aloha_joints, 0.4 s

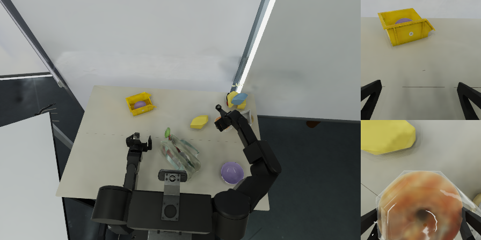R joints -51 37 51 -67 -52 20 69, 564 -260 112, 29 16 -94, 65 -76 8, 85. L joints -4 -4 1 104 5 -1 -33, 445 225 92, 92 -1 -38, -1 -100 0, 99. Camera -92 -28 1243, 50 2 -86, 7 -100 1
[-0.063, -0.076, 0.015, 1.816, 0.083, -0.018, -0.574, 0.99, -0.885, 0.639, 0.887, -1.177, -0.913, 0.344, 1.200, 0.85]

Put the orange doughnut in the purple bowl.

[-0.063, -0.076, 0.015, 1.816, 0.083, -0.018, -0.574, 0.99, -0.775, 0.753, 0.858, -1.412, -0.957, 0.242, 1.258, 0.79]
